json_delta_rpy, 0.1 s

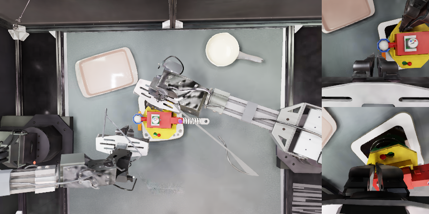R 129 60 94, -24 22 -95, -42 -90 -10, 0. L 56 139 131, 33 0 -94, -9 -100 -3, 0. Camera 149 -1 773, -3 6 -100, 0 -100 -6

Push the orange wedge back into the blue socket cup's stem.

{}
